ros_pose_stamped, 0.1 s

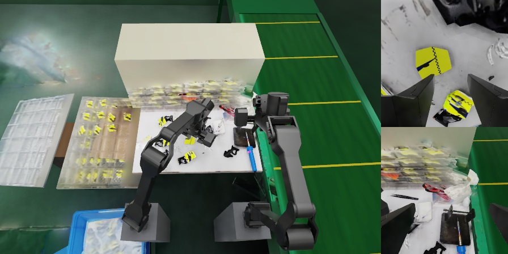R 352 -223 279, 77 2 -64, 2 -100 -1, 86. L 347 2 47, -2 2 -100, -50 -87 -1, 38. Camera -87 34 933, 49 -2 -87, -1 -100 1
right_pose: {position: {x: 0.3517, y: -0.2232, z: 0.2795}, orientation: {x: -0.905, y: -0.008, z: -0.424, w: 0.009}}
right_gripper: {position: 0.0860}
left_pose: {position: {x: 0.3470, y: 0.0021, z: 0.0465}, orientation: {x: -0.966, y: 0.257, z: 0.015, w: 0.007}}
left_gripper: {position: 0.0377}

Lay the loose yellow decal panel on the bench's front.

right_pose: {position: {x: 0.3517, y: -0.2232, z: 0.2796}, orientation: {x: -0.905, y: -0.008, z: -0.424, w: 0.009}}
left_pose: {position: {x: 0.3651, y: 0.0175, z: 0.0464}, orientation: {x: -0.988, y: 0.155, z: 0.015, w: 0.006}}
